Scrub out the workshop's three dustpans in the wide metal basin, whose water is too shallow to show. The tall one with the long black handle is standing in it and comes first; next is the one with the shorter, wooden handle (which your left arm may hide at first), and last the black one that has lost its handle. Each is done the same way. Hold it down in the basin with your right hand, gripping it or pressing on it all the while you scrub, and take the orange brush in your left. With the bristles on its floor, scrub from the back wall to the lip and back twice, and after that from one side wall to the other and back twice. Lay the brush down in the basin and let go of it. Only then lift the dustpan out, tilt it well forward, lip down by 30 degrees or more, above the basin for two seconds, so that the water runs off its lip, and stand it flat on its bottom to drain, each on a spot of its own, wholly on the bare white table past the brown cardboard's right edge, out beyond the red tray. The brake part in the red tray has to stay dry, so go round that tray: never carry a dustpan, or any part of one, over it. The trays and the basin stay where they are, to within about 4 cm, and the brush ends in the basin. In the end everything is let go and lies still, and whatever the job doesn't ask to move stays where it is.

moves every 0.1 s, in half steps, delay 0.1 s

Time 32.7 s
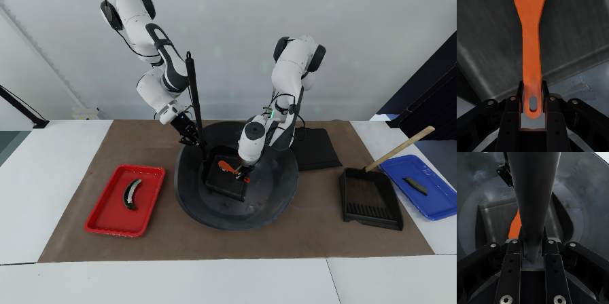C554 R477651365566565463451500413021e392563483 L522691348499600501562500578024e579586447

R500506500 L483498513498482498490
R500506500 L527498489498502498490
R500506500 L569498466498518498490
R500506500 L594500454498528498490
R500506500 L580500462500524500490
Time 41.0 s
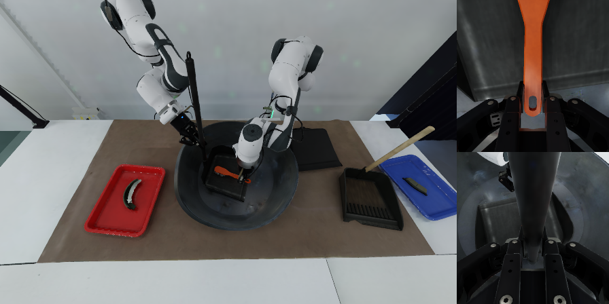C554 R477651365566565463451500413021e392563483 L525694346501600499514501599024e577587448

R500506502 L501504508501390504490
R500506502 L501506508502408502490
R500506502 L501506508502464502490
R500506502 L501506508504512503490
R500506502 L501506508504560503490
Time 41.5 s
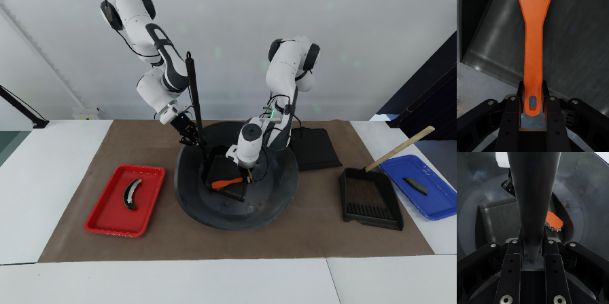C554 R477651365566565463451500413021e392563483 L525694346502600499475501597024e575587449

R500506502 L501506506504592503490
R500506502 L501506506504620503490
R500506502 L505504505504636503490
R500506502 L509504504502646502490
R500506502 L510504502500650500490
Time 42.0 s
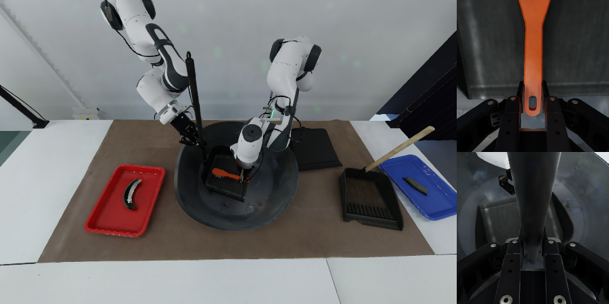C554 R477651365566565463451500413021e392563483 L524694347500600500552500585024e577587447

R500506502 L509502504500644500490
R500506502 L508502503500638500490
R500506502 L507502505500618500490
R500506502 L507504505500600498490
R500506502 L509504506500546498490
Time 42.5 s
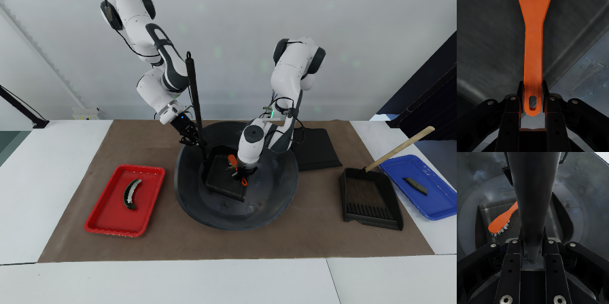C554 R477651365566565463451500413021e392563483 L524695347499600500596501528024e580587446

R500506502 L509504506500498498490
R500506502 L509502506500452498490
R500506502 L509504506500422498490
R500506502 L507504505500396498490
R500506502 L505504507500380500490
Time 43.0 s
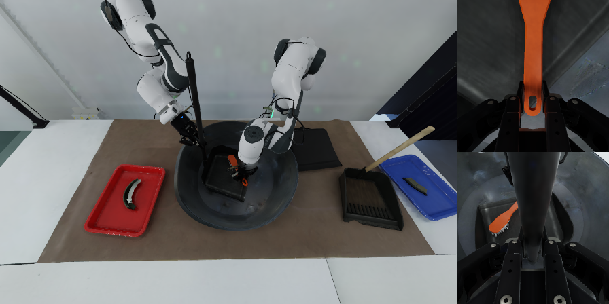C554 R477651365566565463451500413021e392563483 L525695346501600499579500562024e579587446

R500506502 L501502508502370502490
R500506502 L498502510502366502490
R500506502 L500502510502372502490
R500506502 L501502508502380502490
R500506502 L501504508501398504490
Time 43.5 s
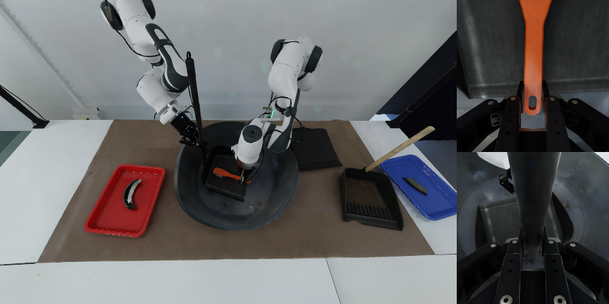C554 R477651365566565463451500413021e392563483 L525695346502600499508501600024e576587447

R500506502 L501504508501414504490
R500506502 L501504508501444504490
R500506502 L501506508502470502490
R500506502 L501506508502486502490
R500506502 L500506510502494502490
